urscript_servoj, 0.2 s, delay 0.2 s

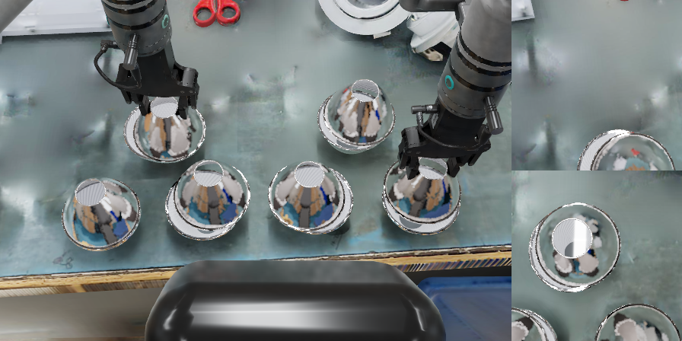R joints 76 60 -132 -85 -78 -94 231, 335 -190 114, 0 0 -100, 5 -100 0, 41. L joints -88 -83 118 51 100 102 -218, 419 115 115, 6 -1 -100, -11 -99 0, 42. Camera -8 3 731, 48 0 -88, 0 -100 -1
servoj([1.3347, 1.0453, -2.3012, -1.4764, -1.3614, -1.6468, 4.0285]) # right
rq_move(93) # right
servoj([-1.5334, -1.4537, 2.0670, 0.8914, 1.7491, 1.7802, -3.8119]) # left
rq_move(90) # left

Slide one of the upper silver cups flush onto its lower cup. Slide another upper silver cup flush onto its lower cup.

servoj([1.3353, 1.0294, -2.2929, -1.5094, -1.3476, -1.6507, 4.0528]) # right
rq_move(101) # right
servoj([-1.5292, -1.4386, 2.0630, 0.8828, 1.7470, 1.7858, -3.7891]) # left
rq_move(101) # left
